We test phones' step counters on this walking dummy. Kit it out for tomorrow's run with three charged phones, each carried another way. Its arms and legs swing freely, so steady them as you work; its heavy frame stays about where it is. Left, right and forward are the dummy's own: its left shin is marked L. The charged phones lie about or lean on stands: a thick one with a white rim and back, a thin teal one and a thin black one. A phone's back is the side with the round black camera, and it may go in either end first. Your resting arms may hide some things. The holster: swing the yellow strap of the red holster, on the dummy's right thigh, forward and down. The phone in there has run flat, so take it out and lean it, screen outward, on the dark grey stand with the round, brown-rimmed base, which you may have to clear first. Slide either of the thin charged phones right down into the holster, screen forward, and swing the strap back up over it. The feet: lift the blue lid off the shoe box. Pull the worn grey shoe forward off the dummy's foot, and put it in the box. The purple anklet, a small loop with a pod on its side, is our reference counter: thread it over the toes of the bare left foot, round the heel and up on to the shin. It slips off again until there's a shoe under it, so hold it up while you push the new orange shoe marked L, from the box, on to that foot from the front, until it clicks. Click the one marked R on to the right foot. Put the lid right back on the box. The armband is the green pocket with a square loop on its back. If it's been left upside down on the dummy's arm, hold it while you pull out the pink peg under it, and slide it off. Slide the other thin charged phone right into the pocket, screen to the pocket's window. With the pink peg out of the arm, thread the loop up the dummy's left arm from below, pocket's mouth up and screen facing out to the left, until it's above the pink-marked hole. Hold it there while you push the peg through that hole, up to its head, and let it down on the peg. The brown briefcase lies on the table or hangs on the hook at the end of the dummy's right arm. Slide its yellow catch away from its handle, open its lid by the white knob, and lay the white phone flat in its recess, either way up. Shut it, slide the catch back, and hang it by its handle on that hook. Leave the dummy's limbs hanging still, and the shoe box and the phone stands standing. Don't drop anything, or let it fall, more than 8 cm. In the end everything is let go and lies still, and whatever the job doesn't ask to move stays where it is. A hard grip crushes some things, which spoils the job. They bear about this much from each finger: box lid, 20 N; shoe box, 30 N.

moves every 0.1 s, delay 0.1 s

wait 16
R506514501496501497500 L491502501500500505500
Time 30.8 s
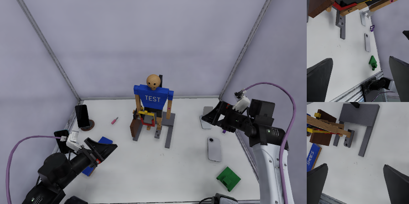C545 R558627351459549577584554510090 L451637320551521583555418487090

R512528501492502494500 L482504502499499510500
R512529501492502494500 L483504502499499511500
R516537501489502492500 L482500500500502513500
R519540500489502490500 L483496497502505515500
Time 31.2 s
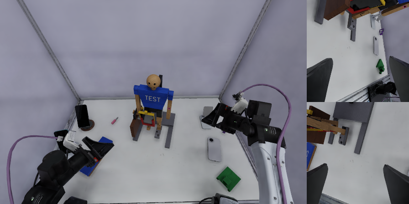C545 R560633351462555574586551506090 L446640322545528585561421494090

R522543501488502489500 L478495498503505517500
R524548500486503488500 L477496497502505519500
R525548500486503488500 L479498495502507519500
R525546500487503488500 L480499495501507519500
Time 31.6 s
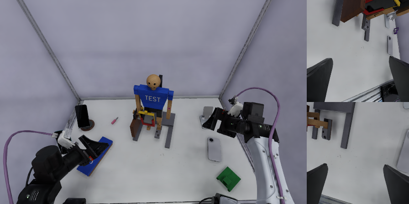C545 R565645351468567568590544498090 L438642323539536585572431497090

R525546499487503487500 L478500496501506519500
R526546500487503487500 L479499496501507520500
R526544501488503487500 L478498497502507520500
R526544502488502487500 L477498498502506520500
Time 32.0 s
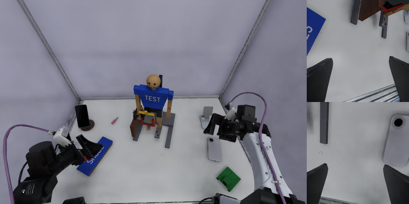C545 R571660350477579557594534490090 L429644323532546583583444499090

R527543504489502486500 L477498498502506520500
R527542505490502486500 L477498499502506520500
R527542505490502486500 L476497500502505520500
R526542505489502486500 L475497500502505520500
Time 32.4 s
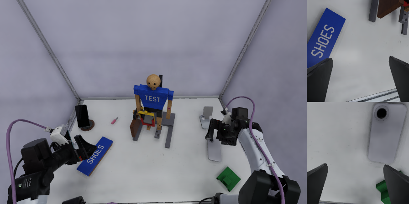C545 R577673350488588545596522483090 L421647323524553582592460500090

R525540505490502487500 L475496500502504520500
R520528505494501490500 L482494500502504515500
R517524504495500491500 L481494501502503515500
R515519505496500491500 L480494501502502515500
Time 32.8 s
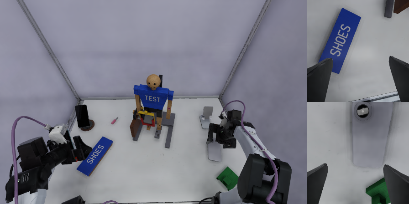C545 R583685350497594535597511479090 L415648324518557580596473498090

R515520505496500491500 L477494501502501516500
R513520503495500492500 L479493501502501515500
R510515502496500494500 L484492501502501512500
R507509502498499495500 L486491501502501511500
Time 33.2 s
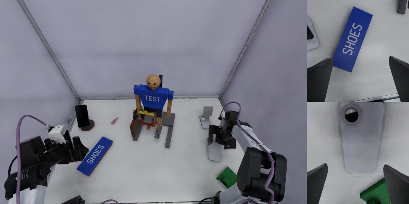C545 R586690350502595530597505478090 L409650324512560579599484497090

R505505502499499497500 L486491501502500510500
R504502502 L486490501503500510500
R503502501 L486491501503500510500
R503502501 L486490502503500510500
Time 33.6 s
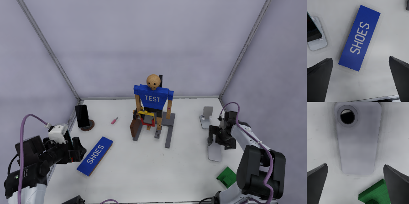C545 R587692350504596529597503478090 L406651324508562578600491497090

R503502501 L487490502503500509500
R502502501 L489490502503500507500
R501502501 L492489502503500505500
L494488502503500504500
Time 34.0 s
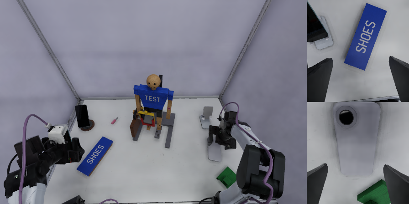C545 R588692351505596529598502478090 L404651324505563578600496497090

L495488502504500504500
L496488502504500504500
L496487502504500504500
L496488502504500503500
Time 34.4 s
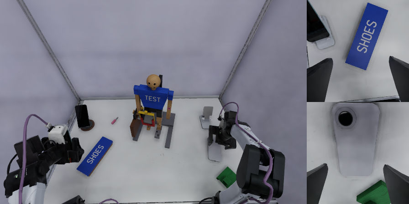C545 R588692351505595529598501479090 L403651324504563578600497497090

L497490502503500502500
L499495501
L501498501
hold
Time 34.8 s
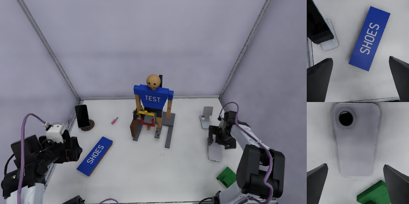C545 R588692351505595529598501479090 L402649324502561579600500497090

hold
R500510502
R501518505
R501522507500499500500
R502520508
R502514510
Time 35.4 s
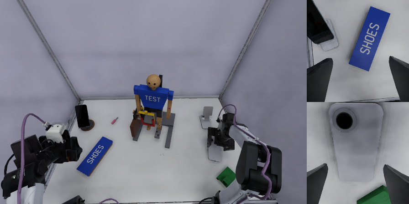C545 R588698351505596527598501479090 L402649324502561579600500497090

R502510510503499499500
R502508509503499499500
R502506507
R502506506
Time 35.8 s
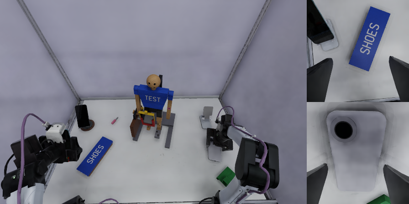C545 R588702353505596528598501479090 L402649324502561579600500497090

R502506506
R502507505
R501506504
R501503503
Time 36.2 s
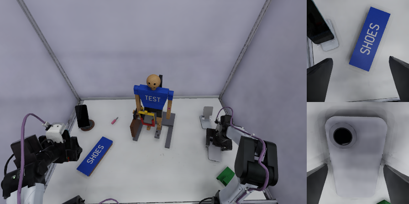C545 R588704354505596529598501480090 L402649324502561579600500497090

R501501503
R501500502
hold
hold
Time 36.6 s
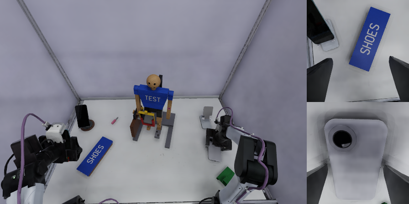C545 R589705354505596529598501480090 L402648324502561579600500497090

hold
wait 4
R500500500500501500460
R500500500500501500460
R500500500500501500460
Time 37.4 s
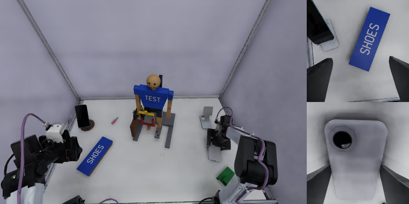C545 R589705354505595529598501480076 L402648324502561579600500497090

R500500500500501500460
R500500500500501500460
R500500500500501500460
hold
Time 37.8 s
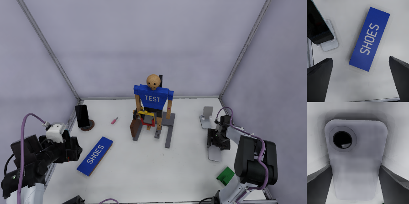C545 R589705354505595529598501480073 L402648324502561579600500497090

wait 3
R500486500
R499472500
R486466496500498500490
R473461493501496500490
R475464497503496500490
R469469496504496500490
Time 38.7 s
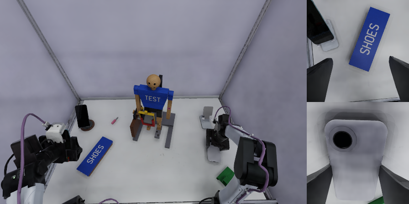C545 R584701352505596526599500483073 L402648324502561579600500497090

R467478492503497501490
R461483488502497501490
R469486488
R468486488502498501490
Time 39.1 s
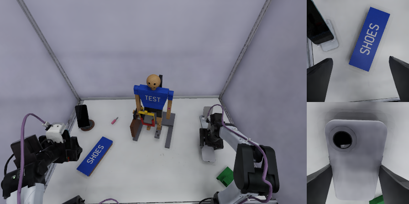C545 R573698350503596527599500490073 L402648324502561579600500497090

R468486489502498500490
R461486487502498500490
R469486490502498501490
R469486489502499501490
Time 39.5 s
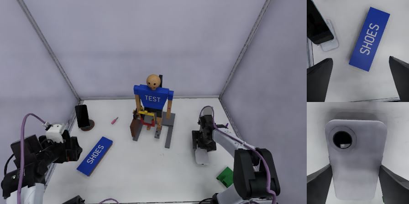C545 R562697347501596527600500495073 L402648324502561579600500497090

R470487488502499501490
R463487486502498500490
R469487488
R470487489502499501490
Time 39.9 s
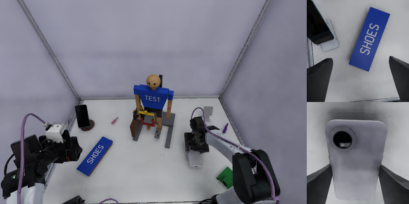C545 R551697343500596527600500501073 L402648324502561579600500497090

R470487488502499501490
R464487486502498500490
R470487489
R470486491502499501490
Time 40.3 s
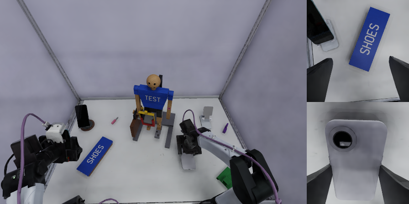C545 R541697339499596526600500506073 L402648324502561579600500497090

R470486493502500501490
R462485492502499501490
R467485496
R466487497502499502490
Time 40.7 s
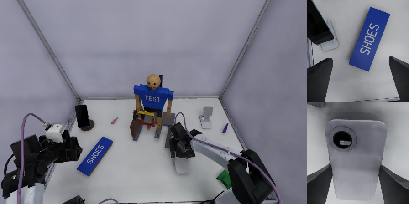C545 R530696334497596526599500511073 L402648324502561579600500497090

R467489497501500501490
R461489494501499500490
R467488496
R467488496502499501490
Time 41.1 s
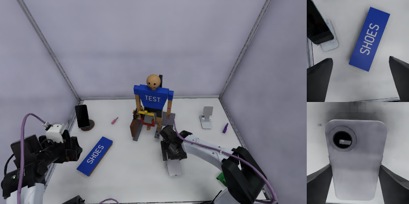C545 R520696331496597526599500515073 L402648324502561579600500497090

R467488496502500501490
R460489496502499500490
R467489497
R466489496501500501490
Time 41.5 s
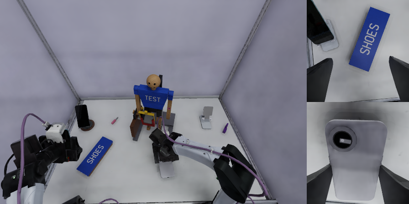C545 R509696329495596526598500519073 L402648324502561579600500497090

R467488496501500501490
R460488496502500501490
R468489497
R467489495502499501490
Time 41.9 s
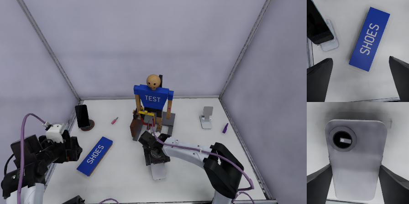C545 R497696326493596526598501522073 L402648324502561579600500497090

R468489496502500500490
R460489498502500500490
R469489499
R468489495502499500490
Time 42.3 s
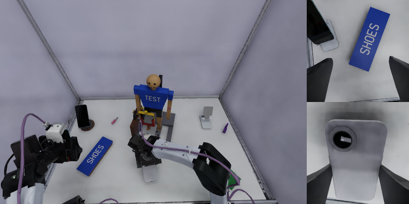C545 R486696324492596526597501525073 L402648324502561579600500497090

R469489495501499500490
R461489496502499500490
R470489498
R470489494502499500490
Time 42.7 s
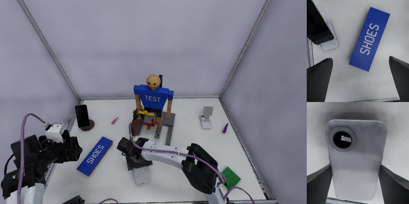C545 R475697322491596527596502527073 L402648324502561579600500497090

R470488494
R461488495502499500490
R471488498
R476492495502499499490
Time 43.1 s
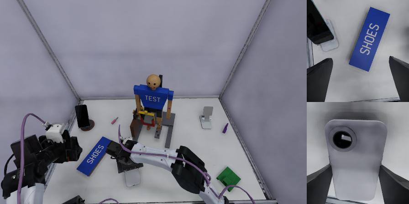C545 R463697319489596527595502530073 L402648324502561579600500497090

R481493495
R478494497502499499490
R482494499
R492496499
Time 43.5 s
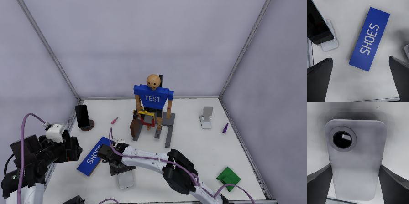C545 R455700317489596527595502532073 L402648324502561579600500497090

R498497501
R500497503
R500499504
R500501504
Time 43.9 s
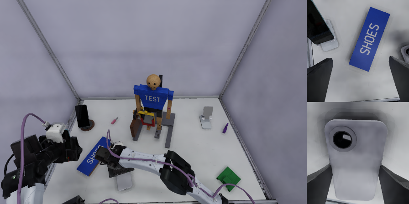C545 R454701316489596526594501533073 L402648324502561579600500497090

R500501504
R500502503
R500503503
R500502504
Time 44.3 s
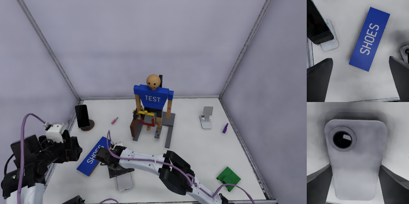C545 R454703316490596526594501533073 L402648324502561579600500497090

R500500504
R499497504
R499496503
R500496503
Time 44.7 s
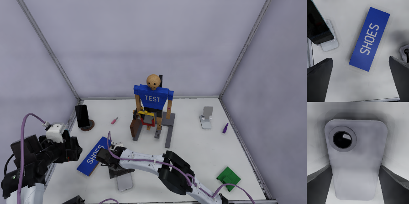C545 R454705316489596527594501533073 L402648324502561579600500497090

R500496503
R500496503
R500496502501501500518
R500496502501501500518
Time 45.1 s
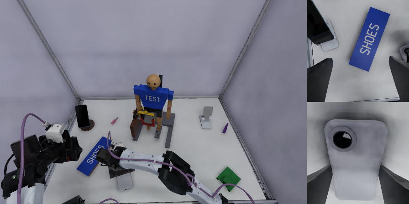C545 R454705316490596528595501532073 L402648324502561579600500497090

R500496501500500500517
R500496500
R499496500
R499496499
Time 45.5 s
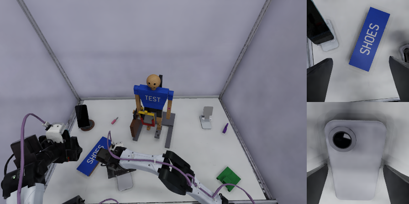C545 R454705317490595528595501532090 L402648324502561580600500497090

R500497499
R502500499
R503501498
R502501498
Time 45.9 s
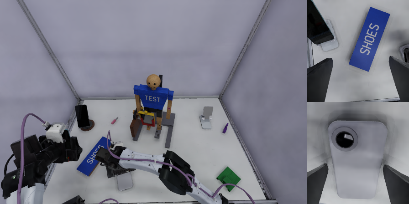C545 R453703317489595529595501532090 L402648324502561580600500497090

R501501498
hold
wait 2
R501486499
R501471499
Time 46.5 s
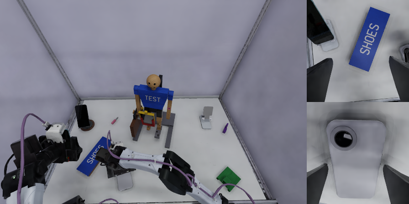C545 R454704317490595528595501532090 L402648324502561580600500497090

R501471499
R510467499502497503460
R525469497504495504460
R530468496505494504462
